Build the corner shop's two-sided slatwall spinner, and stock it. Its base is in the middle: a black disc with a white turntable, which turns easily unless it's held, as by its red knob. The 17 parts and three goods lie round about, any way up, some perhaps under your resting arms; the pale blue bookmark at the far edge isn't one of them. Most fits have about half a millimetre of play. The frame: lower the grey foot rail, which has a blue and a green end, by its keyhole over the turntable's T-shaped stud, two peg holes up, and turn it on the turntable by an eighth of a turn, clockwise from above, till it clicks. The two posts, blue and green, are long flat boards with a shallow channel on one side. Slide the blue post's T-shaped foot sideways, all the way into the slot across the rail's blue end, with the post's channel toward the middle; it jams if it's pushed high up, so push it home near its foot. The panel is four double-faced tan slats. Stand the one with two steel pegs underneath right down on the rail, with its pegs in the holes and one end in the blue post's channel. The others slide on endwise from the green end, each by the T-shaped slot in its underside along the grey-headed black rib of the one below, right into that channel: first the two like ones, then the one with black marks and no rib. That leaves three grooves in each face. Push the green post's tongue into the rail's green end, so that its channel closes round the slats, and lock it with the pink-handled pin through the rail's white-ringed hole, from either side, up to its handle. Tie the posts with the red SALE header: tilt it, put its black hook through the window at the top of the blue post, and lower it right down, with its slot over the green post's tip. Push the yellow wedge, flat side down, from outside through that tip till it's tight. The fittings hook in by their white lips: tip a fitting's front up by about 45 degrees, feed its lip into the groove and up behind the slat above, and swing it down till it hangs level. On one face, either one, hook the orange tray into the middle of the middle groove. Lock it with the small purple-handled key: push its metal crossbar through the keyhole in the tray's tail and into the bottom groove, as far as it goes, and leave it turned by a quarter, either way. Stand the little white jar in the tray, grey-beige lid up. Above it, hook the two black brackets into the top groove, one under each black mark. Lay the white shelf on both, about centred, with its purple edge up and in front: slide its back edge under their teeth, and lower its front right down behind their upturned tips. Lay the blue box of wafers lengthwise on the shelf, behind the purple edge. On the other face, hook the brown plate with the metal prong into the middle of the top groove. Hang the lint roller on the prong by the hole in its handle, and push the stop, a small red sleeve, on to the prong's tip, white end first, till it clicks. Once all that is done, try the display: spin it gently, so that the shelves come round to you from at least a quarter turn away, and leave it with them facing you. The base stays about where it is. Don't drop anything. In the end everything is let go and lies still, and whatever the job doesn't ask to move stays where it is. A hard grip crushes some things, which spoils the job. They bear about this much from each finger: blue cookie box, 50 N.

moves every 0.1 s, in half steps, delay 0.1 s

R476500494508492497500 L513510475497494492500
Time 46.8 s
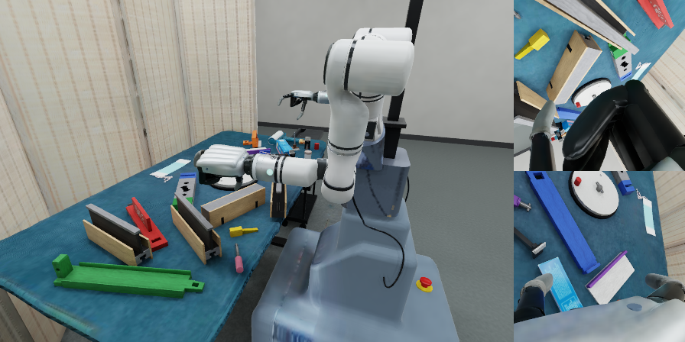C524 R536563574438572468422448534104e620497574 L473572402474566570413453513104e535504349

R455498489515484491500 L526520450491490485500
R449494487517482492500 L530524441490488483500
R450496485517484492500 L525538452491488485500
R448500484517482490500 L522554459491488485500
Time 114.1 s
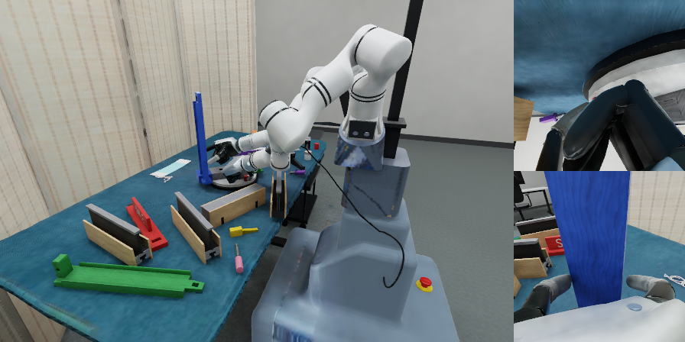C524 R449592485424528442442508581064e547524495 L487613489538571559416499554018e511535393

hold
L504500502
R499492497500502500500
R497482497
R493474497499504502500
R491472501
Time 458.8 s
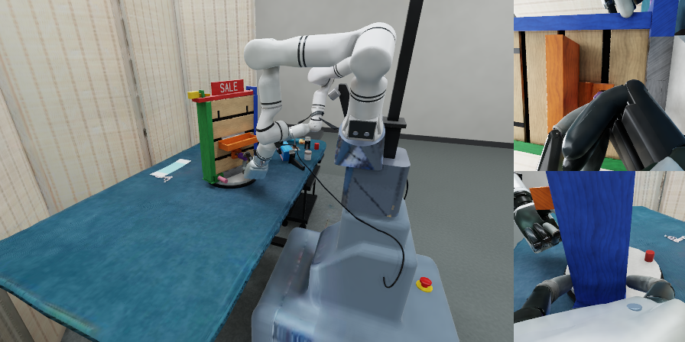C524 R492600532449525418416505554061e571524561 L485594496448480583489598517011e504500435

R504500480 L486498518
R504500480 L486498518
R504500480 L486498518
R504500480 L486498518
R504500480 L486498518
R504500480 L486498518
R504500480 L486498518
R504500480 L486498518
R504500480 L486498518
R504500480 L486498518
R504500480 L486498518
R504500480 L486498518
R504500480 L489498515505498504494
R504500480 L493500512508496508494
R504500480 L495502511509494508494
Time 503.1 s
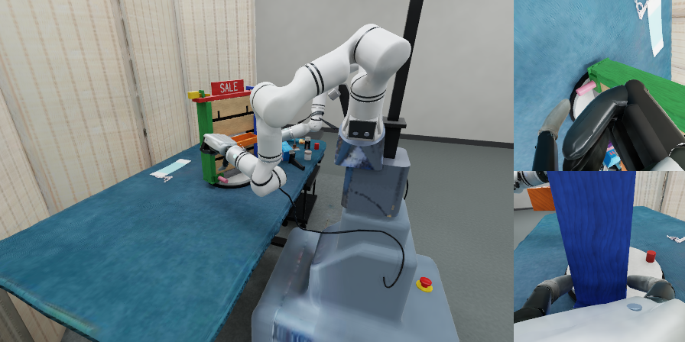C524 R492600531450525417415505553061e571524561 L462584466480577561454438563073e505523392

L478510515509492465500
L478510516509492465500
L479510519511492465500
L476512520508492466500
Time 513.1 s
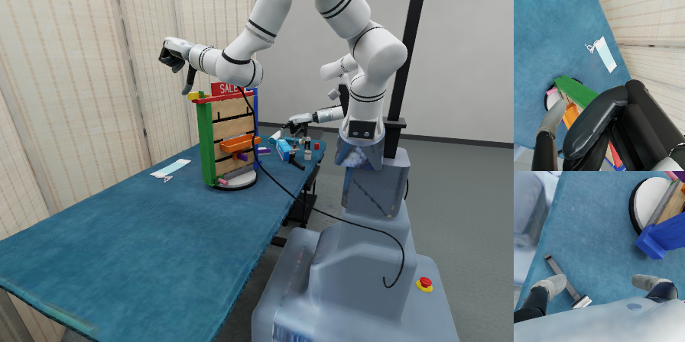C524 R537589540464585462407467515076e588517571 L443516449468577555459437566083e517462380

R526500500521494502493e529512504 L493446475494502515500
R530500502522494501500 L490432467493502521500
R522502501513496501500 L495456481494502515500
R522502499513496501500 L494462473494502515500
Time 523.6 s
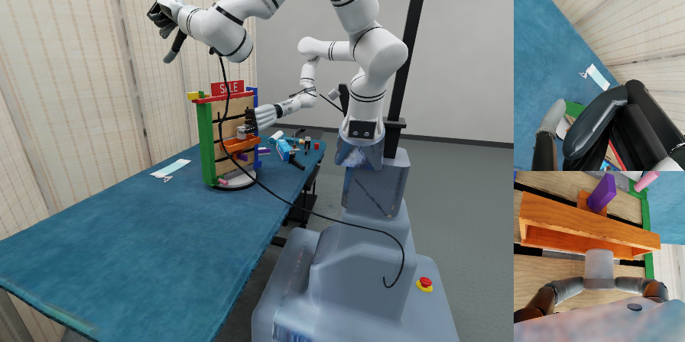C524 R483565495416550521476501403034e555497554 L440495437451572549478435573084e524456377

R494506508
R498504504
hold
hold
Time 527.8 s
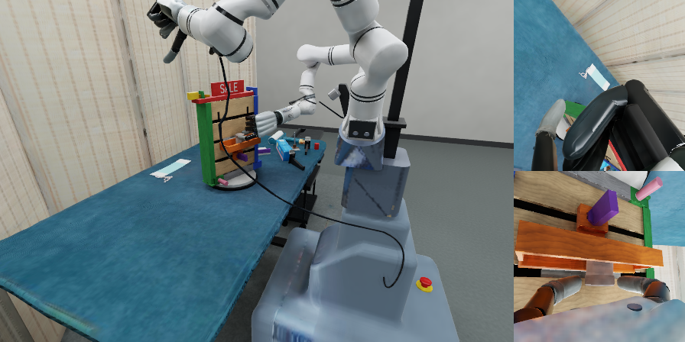C524 R485569495414547521477501403041e556504554 L440495437451572549478435573084e524456377

R567486505494508493500
R567502520493514491500
R565510530490518487500
R564514534490518487500
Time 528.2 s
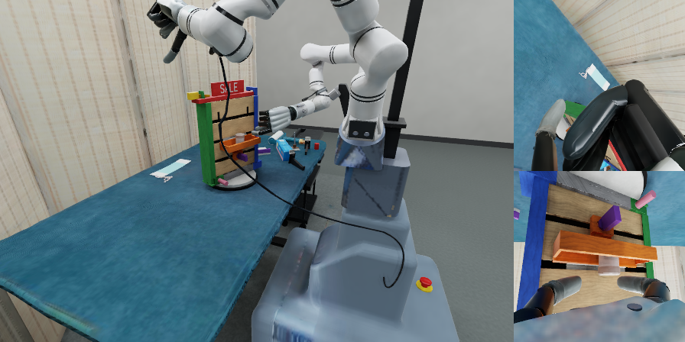C524 R498567497418551524471498404041e561503560 L440495437451572549478435573084e524456377

R564514534492518488496
R564518534490520487500
R562518533490518489500
R563520531490518489500
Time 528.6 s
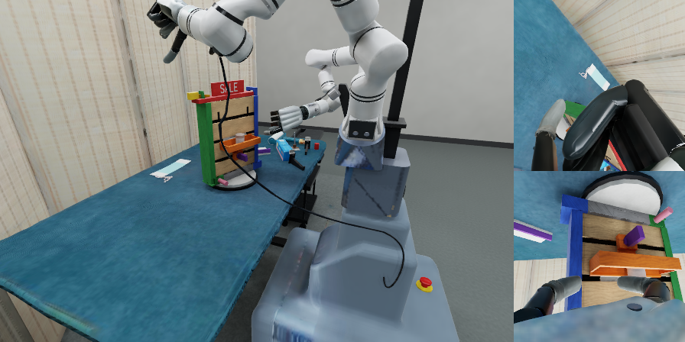C524 R511569504425559531458496409041e569507565 L440495437451572549478435573084e524456377

R562522533490520487500
R560524532490518487500
R558528532490518487494
R557532533490520487494
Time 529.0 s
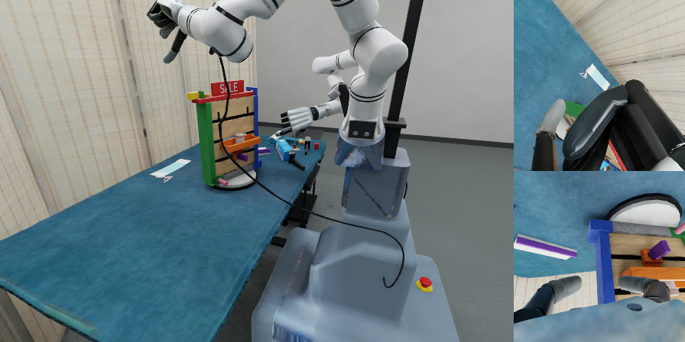C524 R523573511435566537446494416041e578513569 L440495437451572549478435573084e524456377

R554530532490520489500
R551536533490520489500
R549542534490522487500
R544540530492520488500
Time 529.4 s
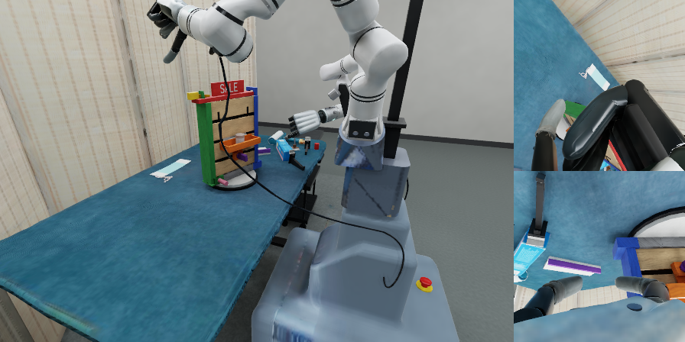C524 R533580518446574541434493425037e587519570 L440495437451572549478435573084e524456377

R539546530490520487500
R539552532490522487500
R533548529492520488500
R526552524491520490500
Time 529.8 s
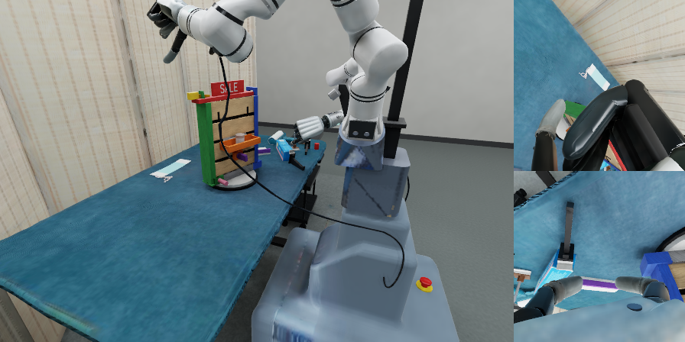C524 R541589525459580543423495436037e595524570 L440495437451572549478435573084e524456377

R523558527491520490500
R520554524492518488500
R512530514496510494500
R508526508495508496500
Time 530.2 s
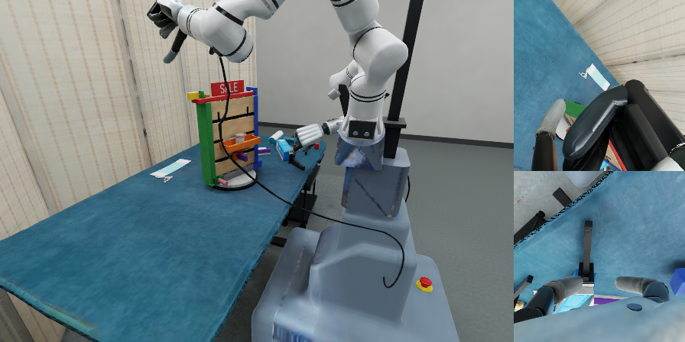C524 R545599530470585543416497446037e598528568 L440495437451572549478435573084e524456377

R507532509494510493500
R507532509496510494500
R504524506495508496500
R505520504495506496500
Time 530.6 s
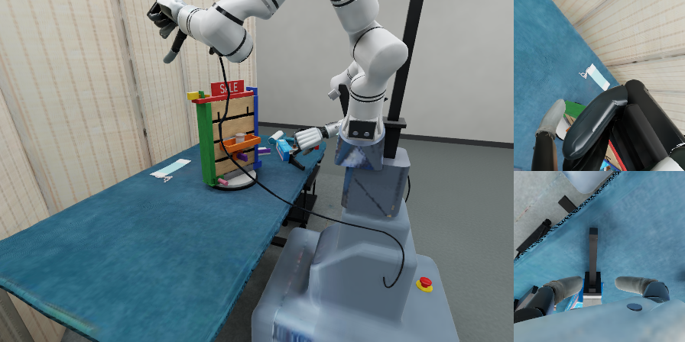C524 R546604532475587542412498452037e599530567 L440495437451572549478435573084e524456377

R503518503497504497500
R504518502497504497500
R506516502497504497500
R506516502497504497500
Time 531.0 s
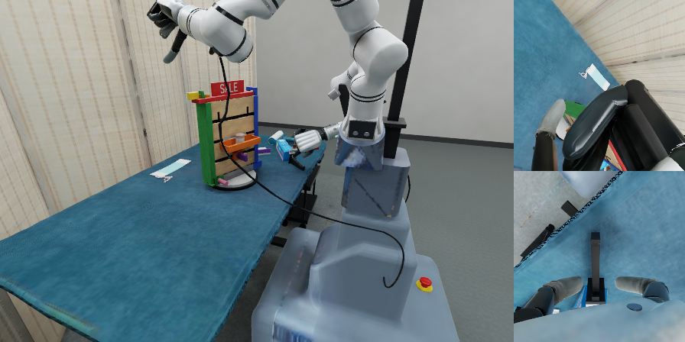C524 R546608533478588541411499454037e600531567 L440495437451572549478435573084e524456377

R504514502499504497500
R503510499
R503504499
hold
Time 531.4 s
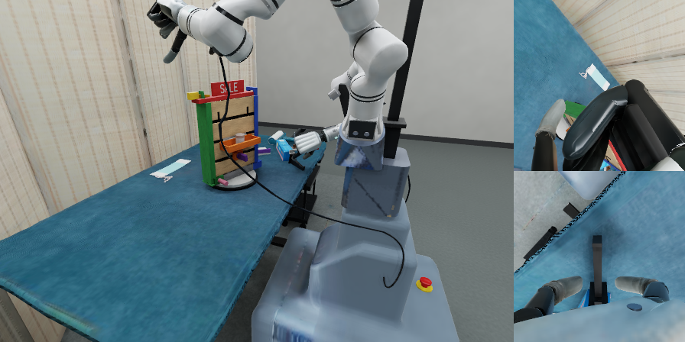C524 R546609534480589541410500456037e600532566 L440495437451572549478435573084e524456377

R503502499
R503502499
R503502499
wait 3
R498518506
R494530513
R494530515
R493522510
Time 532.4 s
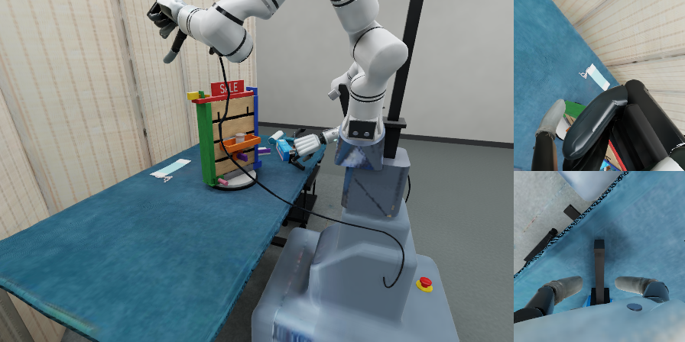C524 R546614535481589541410500457037e600533566 L440495437451572549478435573084e524456377

R494514504
R494512504
R494512504
R493512506
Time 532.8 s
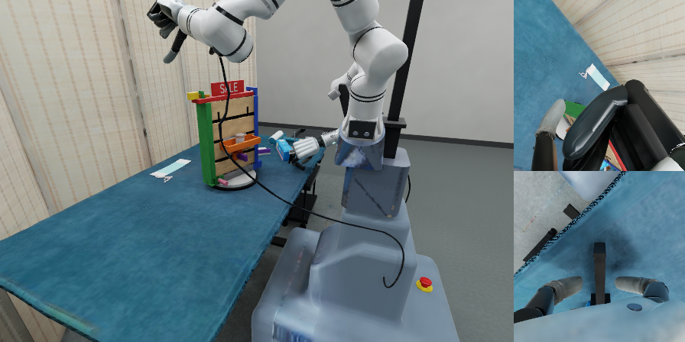C524 R546617537481589541410500457037e599534565 L440495437451572549478435573084e524456377

R495508502
R495508502
R495512502
R497508503
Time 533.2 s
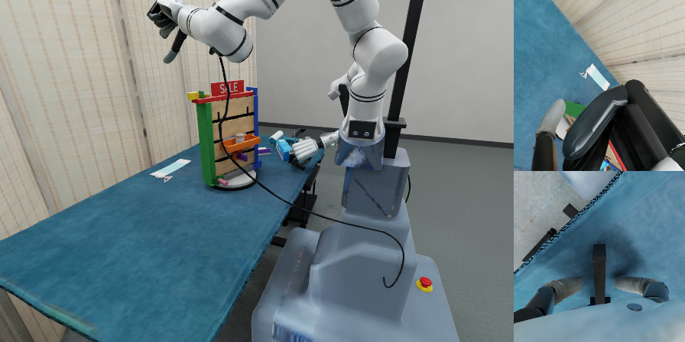C524 R545619538481589541410500457037e599535564 L440495437451572549478435573084e524456377

R497502501500500500467
R497502501500500500467
R498500499500500500495
R498500499500500500495
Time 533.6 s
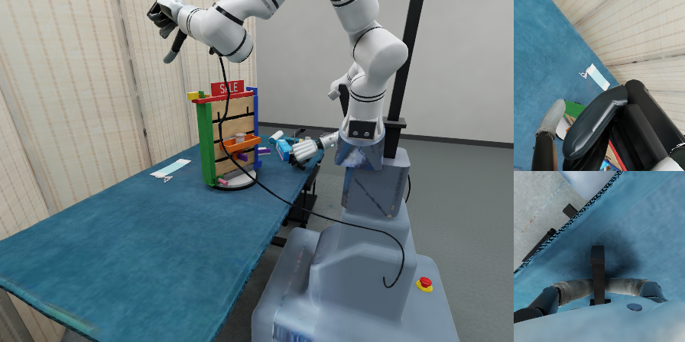C524 R545620538481589541410500457010e599535564 L440495437451572549478435573084e524456377

R498500499500500500495
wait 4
R500478500
R500454500
R498442504
R498444504
R499468502
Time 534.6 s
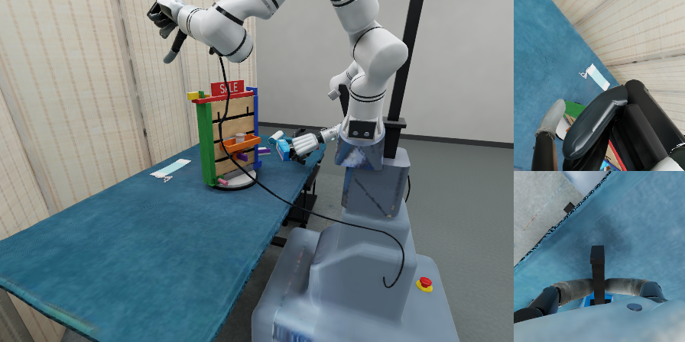C524 R545611538481589541410501457010e598531567 L440495437451572549478435573084e524456377

R499488502
hold
R501498503
hold
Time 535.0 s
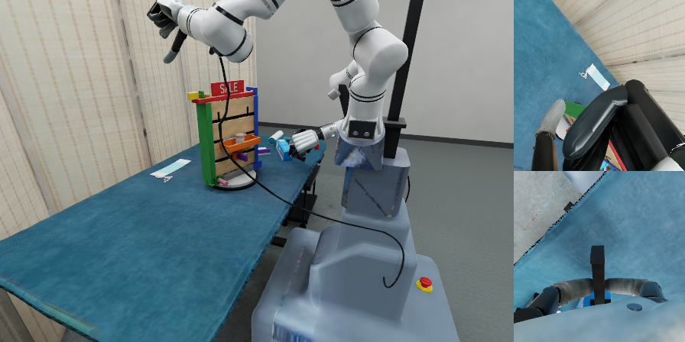C524 R545609538481589541410500457010e598528569 L440495437451572549478435573084e524456377

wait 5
R497494497484504497495
R495488491469510495495
R491484490467512495495
R493484486466512494495
R491482485465512496495
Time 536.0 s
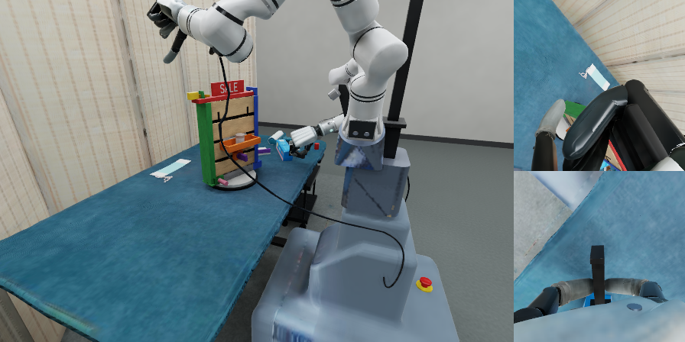C524 R544606536486597522407495464010e597522571 L440495437451572549478435573084e524456377

R491482485465512496495
R490480483466512494495
R489480480466512494495
R488478477465510496495
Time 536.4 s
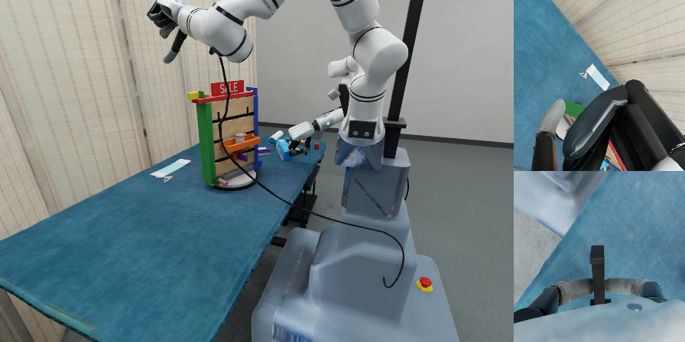C524 R542602532491599496403490476010e596515573 L440495437451572549478435573085e524456377

R490480478465510496495
R488480477465512496495
R487480475466512494495
R488482477467510495495
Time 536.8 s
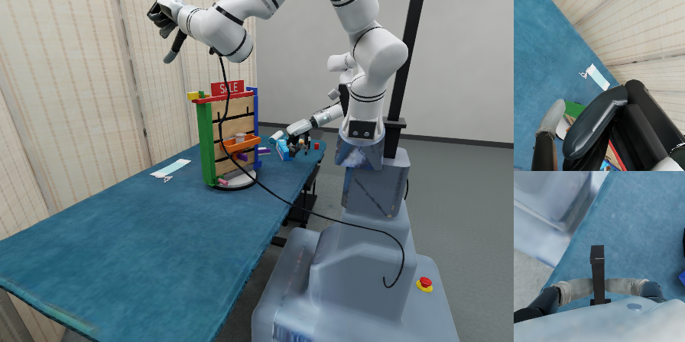C524 R540598527493595469401489488010e595510575 L440495437451572549478435573085e524456377

R488484477467510497495
R489490480465512496495
R491492481465512496495
R491498485467510495495
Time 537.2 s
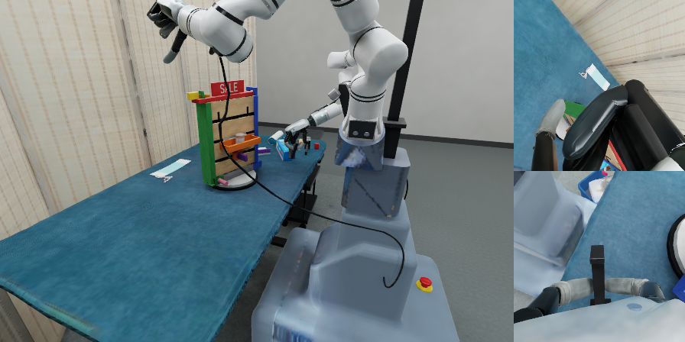C524 R538595522492583445400491501010e595507575 L440495437451572549478435573085e524456377

R493500486466510494495
R494504489465512496495
R496506489467512497495
R498510490467510495495
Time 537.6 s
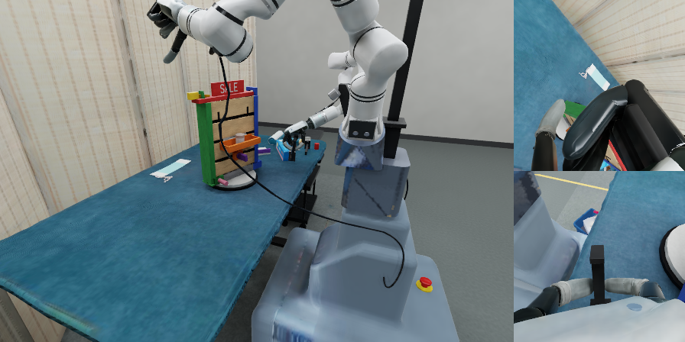C524 R537594520488566426401496512010e596509575 L440495437451572549478435573085e524456377

R497512492466510494495
R498522495471510496495
R500530496477508497495
R500528496487504499495
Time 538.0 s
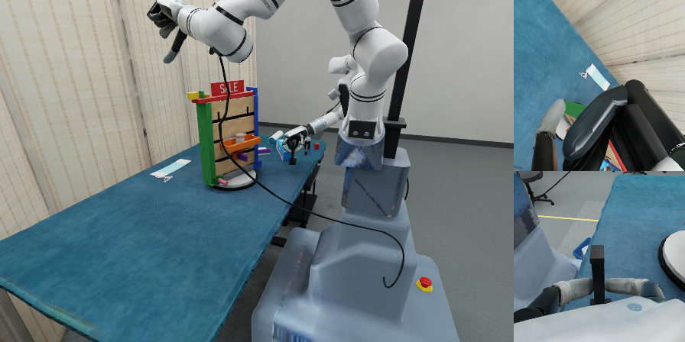C524 R536597518484547413402503520010e597514574 L440495437451572549478435573085e524456377

R501524498
R499518497
R499516497
R501514498
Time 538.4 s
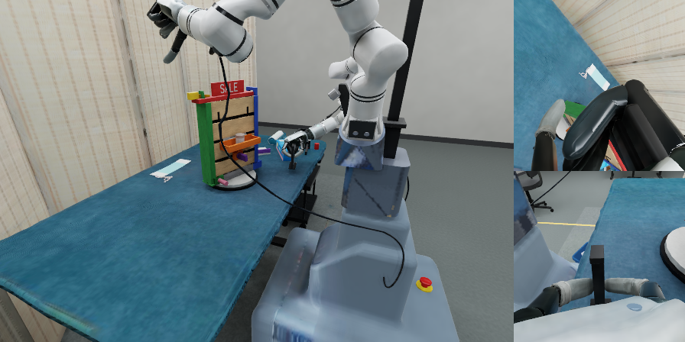C524 R536602518483545412402504521010e597519572 L440495437451572549478435573085e524456377

R501514498
R501516498
R499510497
R499504497
